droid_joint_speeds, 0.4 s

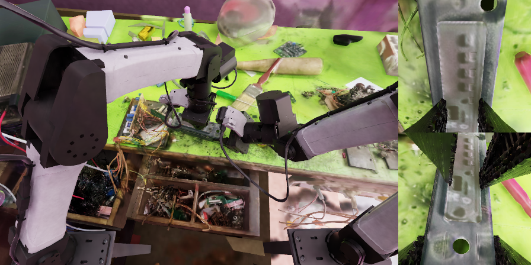R joints 29 103 32 30 -29 -35, 301 -58 20, 36 73 -59, 93 -31 19, 55. L joints -44 132 109 -66 1 -114, 322 0 38, 0 -1 -100, 94 -34 0, 28. Camera 3 8 536, 50 -1 -87, -1 -100 0

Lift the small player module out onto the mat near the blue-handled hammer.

[0.01, 0.00, -0.01, 0.04, 0.00, 0.01, 0.48, 0.01, 0.01, 0.04, -0.03, 0.00, 0.00, 0.78]
